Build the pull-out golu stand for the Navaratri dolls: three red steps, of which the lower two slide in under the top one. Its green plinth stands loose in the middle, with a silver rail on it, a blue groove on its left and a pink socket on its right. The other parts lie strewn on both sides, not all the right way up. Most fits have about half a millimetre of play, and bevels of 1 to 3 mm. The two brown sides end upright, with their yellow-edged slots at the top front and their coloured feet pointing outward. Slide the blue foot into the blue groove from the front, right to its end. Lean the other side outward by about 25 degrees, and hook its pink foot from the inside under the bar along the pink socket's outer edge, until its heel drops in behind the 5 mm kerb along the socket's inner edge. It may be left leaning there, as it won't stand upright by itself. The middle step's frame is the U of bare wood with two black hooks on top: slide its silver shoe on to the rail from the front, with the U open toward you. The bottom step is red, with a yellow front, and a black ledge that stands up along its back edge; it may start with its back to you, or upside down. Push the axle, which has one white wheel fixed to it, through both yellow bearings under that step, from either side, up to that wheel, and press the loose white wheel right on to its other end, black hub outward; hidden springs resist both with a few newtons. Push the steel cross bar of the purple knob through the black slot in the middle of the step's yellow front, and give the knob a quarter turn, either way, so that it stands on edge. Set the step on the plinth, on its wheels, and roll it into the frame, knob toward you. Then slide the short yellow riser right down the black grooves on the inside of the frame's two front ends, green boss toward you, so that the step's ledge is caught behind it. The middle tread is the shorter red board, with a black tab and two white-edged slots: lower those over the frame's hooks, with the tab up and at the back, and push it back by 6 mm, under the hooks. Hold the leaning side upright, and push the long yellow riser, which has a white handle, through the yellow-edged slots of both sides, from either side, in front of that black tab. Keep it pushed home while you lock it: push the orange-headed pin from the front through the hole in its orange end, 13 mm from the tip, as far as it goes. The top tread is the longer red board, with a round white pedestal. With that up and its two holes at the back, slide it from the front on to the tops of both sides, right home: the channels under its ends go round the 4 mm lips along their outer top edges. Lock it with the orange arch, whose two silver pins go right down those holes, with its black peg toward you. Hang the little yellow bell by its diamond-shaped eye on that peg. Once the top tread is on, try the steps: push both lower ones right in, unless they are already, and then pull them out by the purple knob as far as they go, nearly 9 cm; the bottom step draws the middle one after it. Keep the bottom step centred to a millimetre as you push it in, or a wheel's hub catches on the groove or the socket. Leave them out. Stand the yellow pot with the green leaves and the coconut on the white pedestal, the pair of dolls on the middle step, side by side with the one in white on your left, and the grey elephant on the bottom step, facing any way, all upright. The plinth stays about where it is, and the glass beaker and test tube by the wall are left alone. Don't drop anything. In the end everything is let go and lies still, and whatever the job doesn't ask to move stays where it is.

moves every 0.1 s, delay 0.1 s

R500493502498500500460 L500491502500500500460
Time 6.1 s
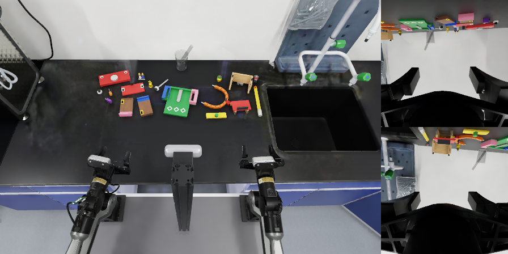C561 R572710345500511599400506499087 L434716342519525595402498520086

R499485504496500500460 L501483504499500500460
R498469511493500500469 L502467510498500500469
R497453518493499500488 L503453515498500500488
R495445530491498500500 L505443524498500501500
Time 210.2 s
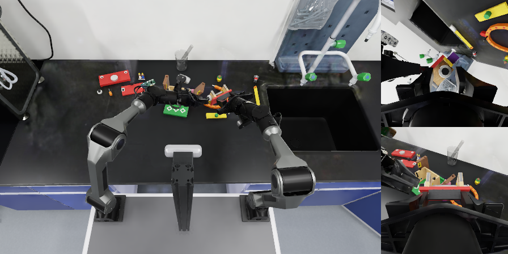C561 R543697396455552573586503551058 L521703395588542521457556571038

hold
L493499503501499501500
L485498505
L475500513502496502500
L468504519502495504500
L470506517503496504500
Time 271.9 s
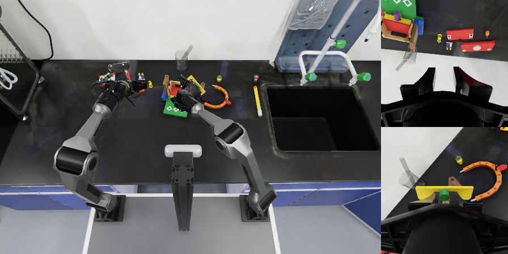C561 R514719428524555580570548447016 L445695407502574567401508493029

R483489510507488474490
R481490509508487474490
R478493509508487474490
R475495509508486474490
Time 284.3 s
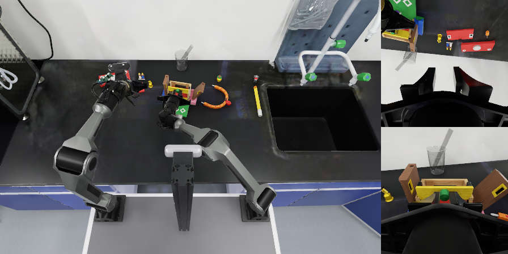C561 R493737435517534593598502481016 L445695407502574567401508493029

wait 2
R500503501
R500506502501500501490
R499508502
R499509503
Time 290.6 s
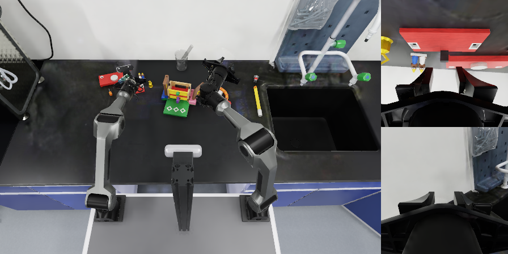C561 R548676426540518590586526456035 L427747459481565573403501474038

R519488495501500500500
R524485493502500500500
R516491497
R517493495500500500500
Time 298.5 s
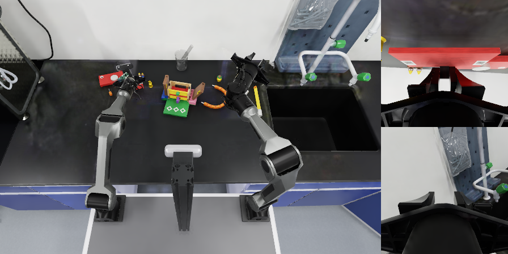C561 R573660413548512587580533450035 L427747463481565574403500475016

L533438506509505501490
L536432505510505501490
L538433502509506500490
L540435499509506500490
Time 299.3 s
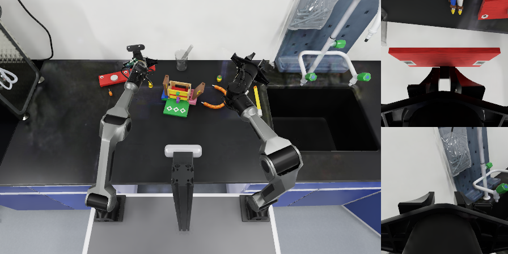C561 R573660413548512587580533450035 L450710465491551585401503487016

L545470491504508500490
L531480494503506500490
L533486493502506500490
L538492492502508500490
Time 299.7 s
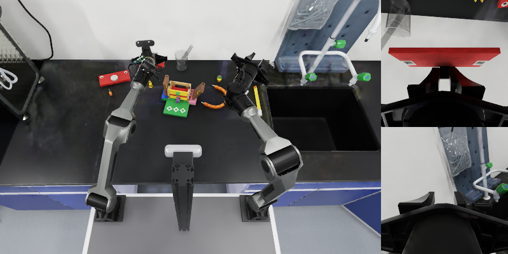C561 R573660413548512587580533450035 L461704462496550586400504494016

L545494490501509500490
L551497488501510500490
L552498487500510500490
L550502487500510500490
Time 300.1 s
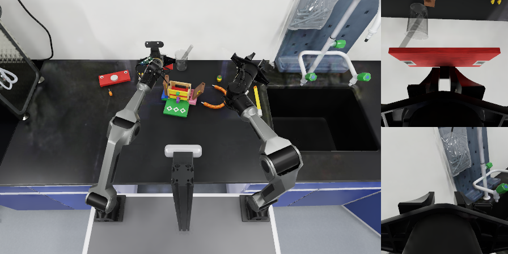C561 R573660413548512587580533450035 L475703459504551586400504502016

L535502492500507500490
L532511492499507501490
L533518490497507502490
L538524487496508502490
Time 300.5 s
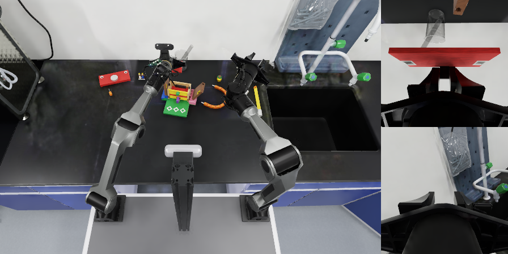C561 R573660413548512587580533450035 L484705455509553584400503509016

L533522489497507502490
L531528489496506502490
L527532490495506503490
L526534490494505503490
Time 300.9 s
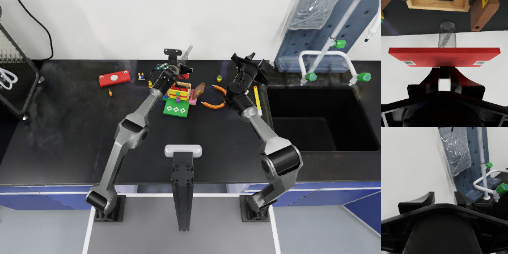C561 R573660413548512587580533450035 L493712451513558581401502514016

L521527492496504502490
L514524493496503502490
L509519495497502501490
L506515497
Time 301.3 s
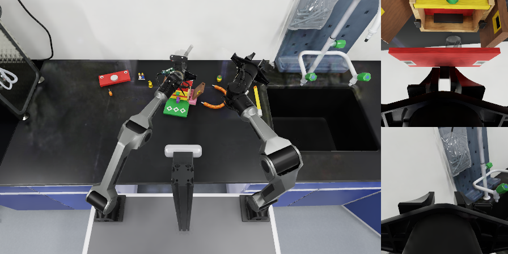C561 R573660413548512587580533450035 L497719449513563577401500517016

L504516499
L503516499499501500490
L503514500
L502508502
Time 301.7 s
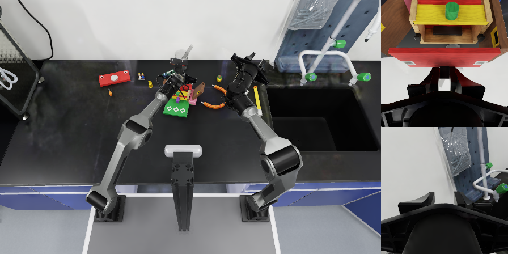C561 R573660413548512587580533450035 L496726447512566574401499517016

L501505503
L500503503
L499503503
L499502504
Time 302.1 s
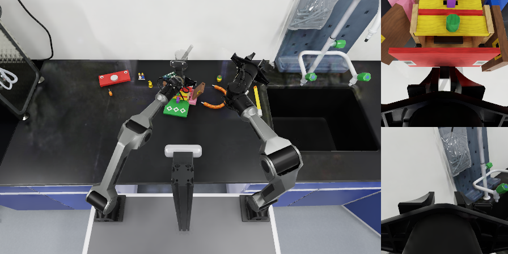C561 R573660413548512587580533450035 L497729447513566574402499517016

L499498504
L500496504
L500495503
L501495502
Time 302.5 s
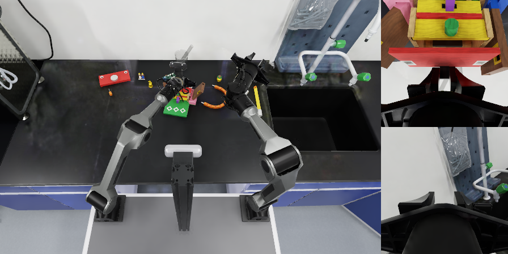C561 R573660413548512587580533450035 L496730447513566574402500517016

L501495502
L501495503
L501495502
L501497501
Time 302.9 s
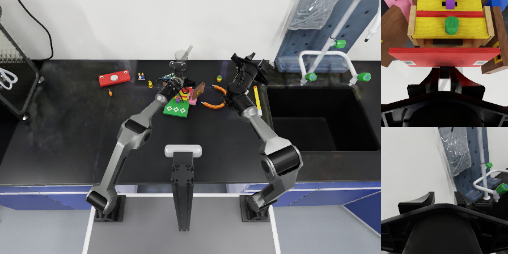C561 R573660413548512587580533450035 L496729448514565575402500518016

hold
hold
hold
hold
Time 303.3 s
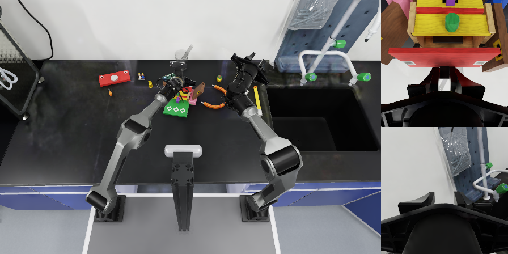C561 R573660413548512587580533450035 L496729448514564575402500518016

L498502501
L497503501
L496504502499501500490
L495505502
L497503501
L499503500
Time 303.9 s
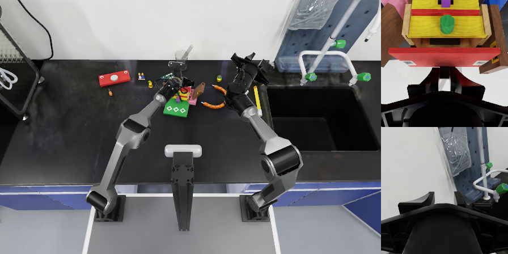C561 R573660413548512587580533450035 L494730448514564575402500518016

L501501499
L502501499
L502500499
L502501499
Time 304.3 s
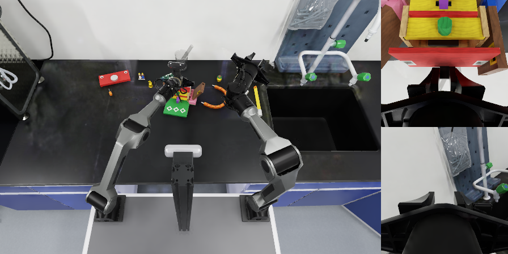C561 R573660413548512587580533450035 L494730448514565575402500518016

hold
hold
hold
hold
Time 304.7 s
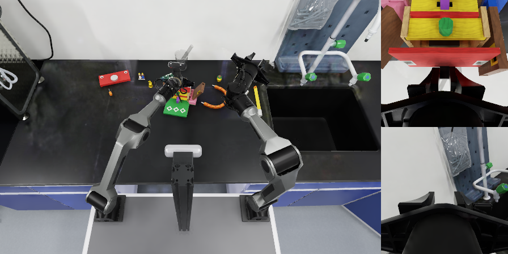C561 R573660413548512587580533450035 L495731448514565575402500519016

L499502500
L498504500
L498503500
L498501501
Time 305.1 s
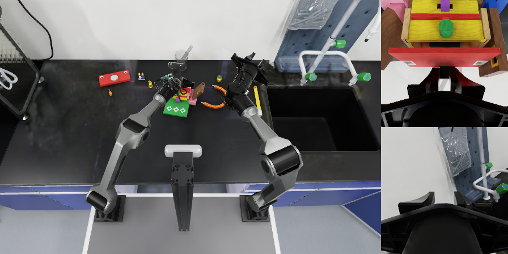C561 R573660413548512587580533450035 L495731448515565575402500519016

L498499501
L498499501
L498504501
L498510501500499501490
L498513501
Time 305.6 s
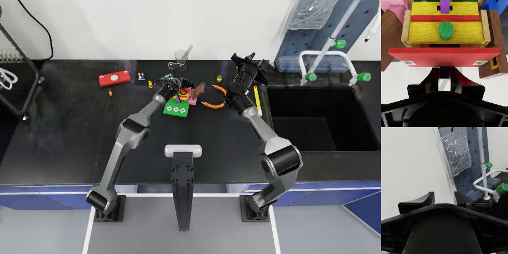C561 R573660413548512587580533450035 L495732448515565575402500520016

L499513501
L501515501
L501517500
L500517499
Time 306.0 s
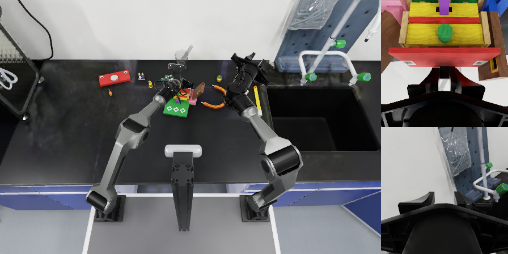C561 R573660413548512587580533450035 L494733449515564576402500519016

L499518499497500501490
L499517499497500501490
L499515499497500502490
L499513498
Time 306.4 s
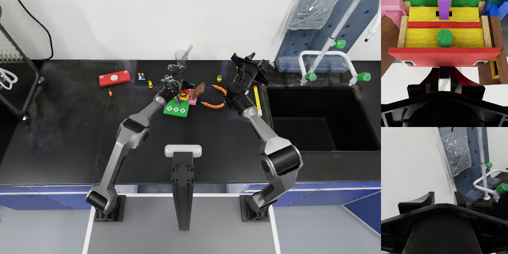C561 R573660413548512587580533450035 L494735448515564575402500519016

L499511499
L499505500499499501490
L498500501500499500490
L498501501
L498501501
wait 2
L502503500
L504505500
L501505502
L497505505
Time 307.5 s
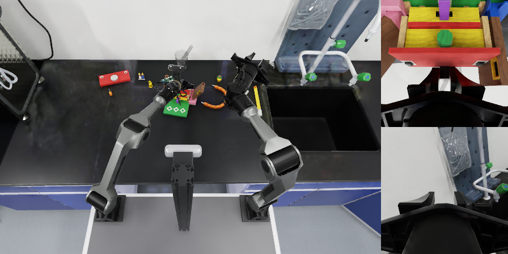C561 R573660413548512587580533450035 L495735449515564575402500519016

L497505505
L498505505
L500505504
L500505504
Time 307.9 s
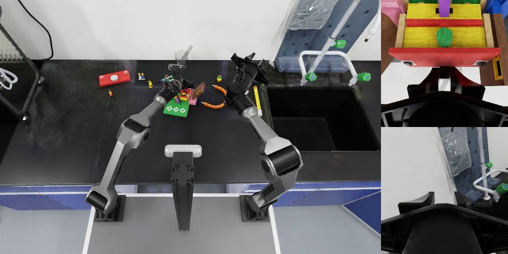C561 R573660413548512587580533450035 L495735450515564576402500519016

L499503503
L499502503
L498501504500499500490
L498500504
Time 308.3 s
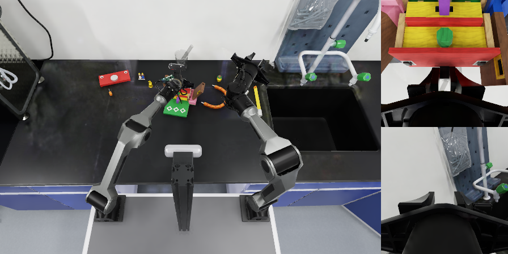C561 R573660413548512587580533450035 L495735450514565575402500519016

L498500504
L498500504
L500501501
L502501499
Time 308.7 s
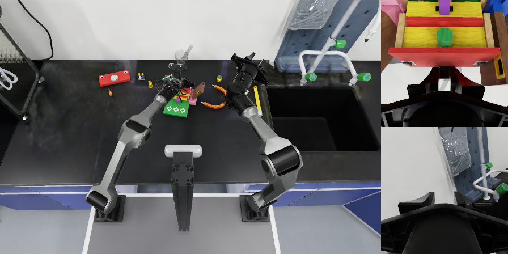C561 R573660413548512587580533450035 L495735451514565575402500518016

L502502500
L501501500
L500501501
hold
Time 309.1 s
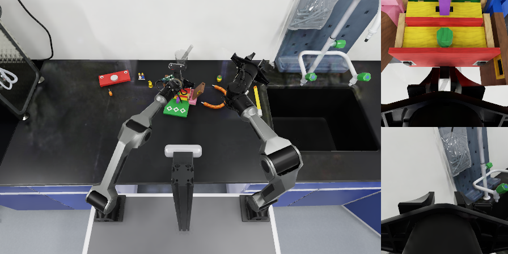C561 R573660413548512587580533450035 L495735450514565575402500518016

hold
hold
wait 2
R500509503499500503506 L500501501500501500515
R501518507498499506506 L500501500500501500515
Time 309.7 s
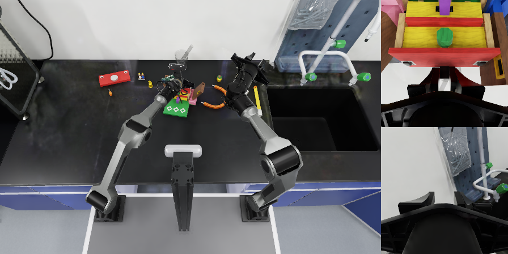C561 R573660413548512587580533450036 L495735450513564575402500518017

R503530511498499512500 L501501500500501500511
R504541515497498517500 L500503499
R504548516496499521500 L499503498
R505550516496500523500 L498503498
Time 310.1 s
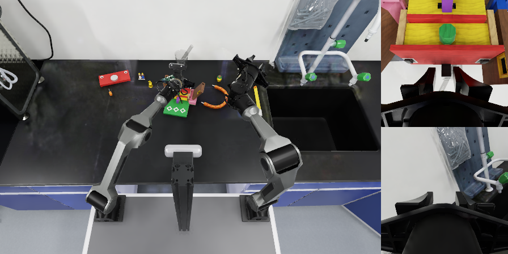C561 R575670417545521587575544450040 L496735451515563576402501519029

R503538511498500518500 L498503499
R503537509498501519500 L500500493
R504540508498501521500 L501497488499501501500
R506544508498503525500 L499490482
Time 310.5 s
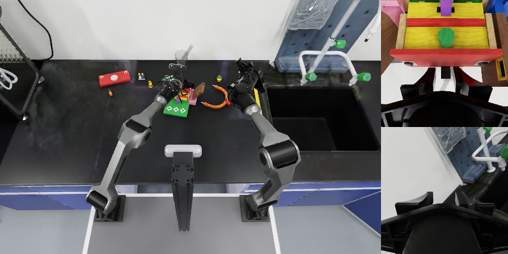C561 R577680419542530586566555449040 L495735450514564575402500519029

R507546506498504527500 L498483480
R506541504499504526500 L491475480500499500500
R505537503499504524500 L485468481499497500500
R502529502500504520500 L483471484498497500500
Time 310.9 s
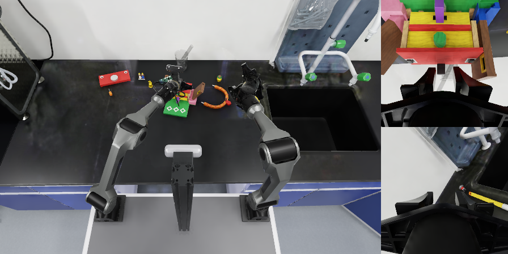C561 R580695421537542583547569445040 L491729443513566574402499518029

R502526501500504519500 L477473486498496500500
R501524500500505520500 L473475486498496500500
R502525499500505520500 L468476486499495501500
R500519499500504516500 L476484490499496501500
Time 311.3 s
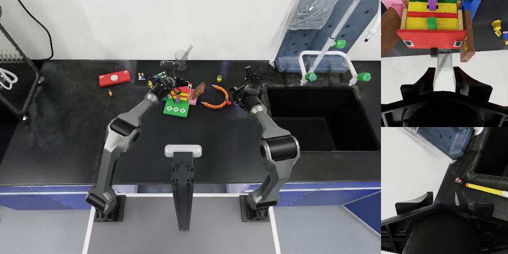C561 R582703421534547582533575443040 L484718439511566574401500514029

R500519499500504516500 L476484491500497500500
R500519499500505518500 L473483491500496500500
R501522499500506520500 L469479490501496500500
R500517499500505517500 L478485494501497499500
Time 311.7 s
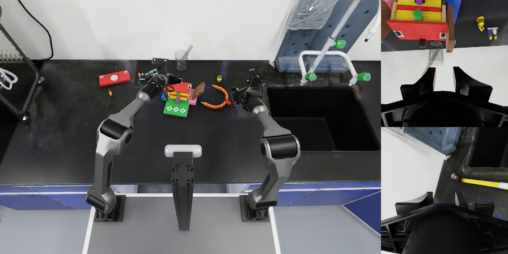C561 R584708420531551580521578441040 L476710436508565576401500510029

R499517498500505517500 L477486492501497500500
R499517498501505518500 L474487490501497500500
R500520498501506520500 L470484488501497499500
R498515499501505517500 L479489493
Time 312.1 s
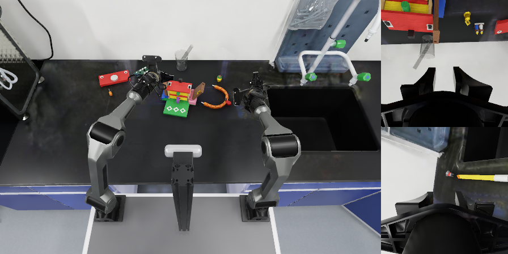C561 R586713419528555578509580441040 L467703432505563577400501506029

R498514498501506517500 L478490491501498500500
R498515498501507519500 L476491488501497500500
R499518497501508521500 L472489484500496500500
R498514498501506518500 L480493490
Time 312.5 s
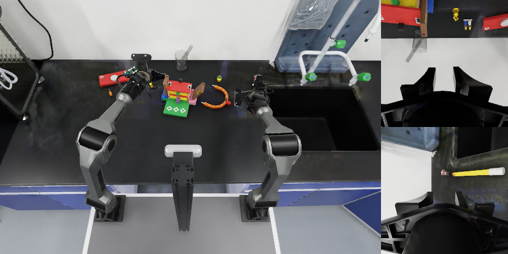C561 R587718418526558577496580441040 L459696427503561579400502502029

R497513498501506518500 L478494489500497500500
R497513499502507519500 L476496485499497500500
R498515498502508521500 L473495481499496501500
R499518497503510525500 L473495479499496501500
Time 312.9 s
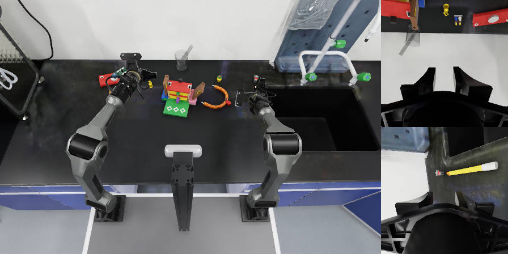C561 R588722417524561575483579441040 L450689422500559581400502499029

R500519497503511527500 L473497477499495501500
R500520496503513529500 L478504481498496501500
R499519496503513529500 L483508486497497501500
R499517497504514530500 L491512495496498501500
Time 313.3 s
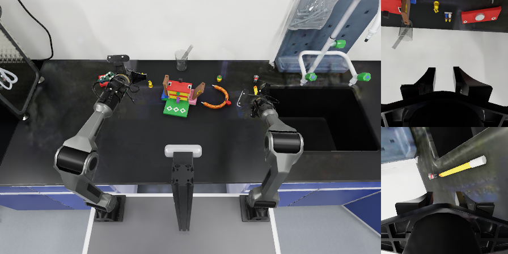C561 R591729415519565573460574445040 L442683414497556583400503494029

R499515497505514530500 L496516501496499501500
R499514498505515530500 L500518504496500501500
R499513498506515530500 L501519505496500501500
R499512499506516530500 L501518506496500501500
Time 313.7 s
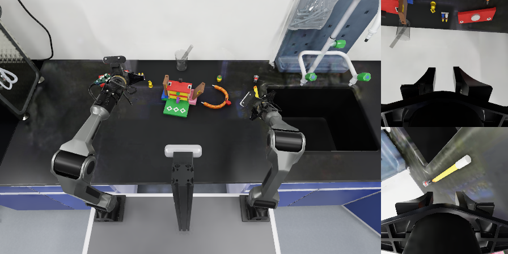C561 R593735412515568572438563453040 L441683412496557582400503493029

R500510500506516530500 L502517506496500501500
R500508501507516530500 L501516506496500501500
R500508501507516530500 L501513505
R500508502507516529500 L501507503
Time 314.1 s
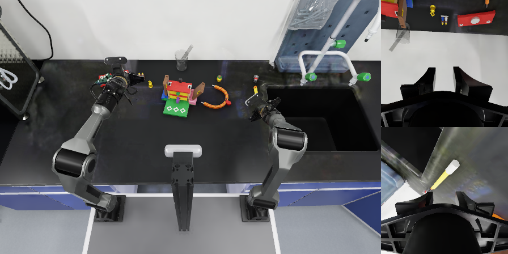C561 R595740410510569571419547466040 L441686413496559581400502493029

R500507502508516529500 L501502501
R501507503508516528500
R502506504508517528500
R504504506509517527500
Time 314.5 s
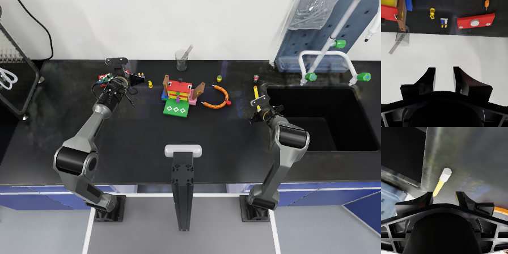C561 R597745408506570571407529479040 L441687414496560580400502493029

R504503508509517526500
R503502510509515523500
R501500511508513520500
R500498511508511517500
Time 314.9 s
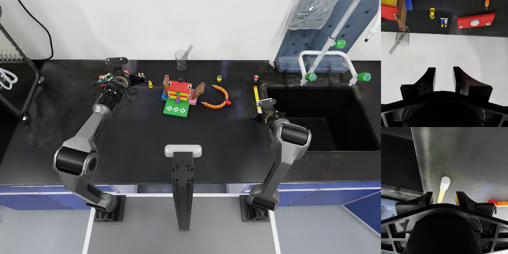C561 R599750407504570571401514492040 L441687414496560580400502493029

R499495511508509514500
R499494512509508513500
R499494513509508512500
R500494513509508512500
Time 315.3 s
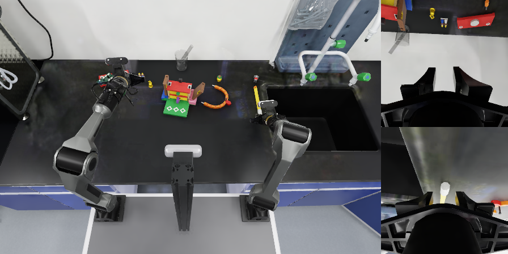C561 R599753407503570571400508496040 L441687414496560580400502493029

R500492513508507511500
R499488513509506509500
R498486513509505508500
R498484514509505507500
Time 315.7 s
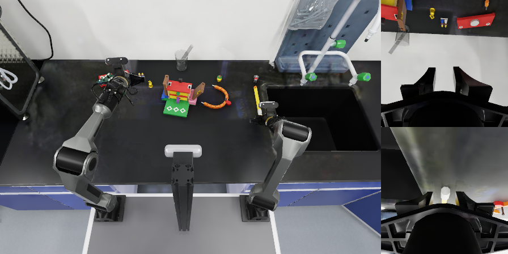C561 R599754407502571570400504499040 L441687414496560580400502493029

R498485513509505507500
R498485513509504507500
R498486512508504506500
R499489509506503505500
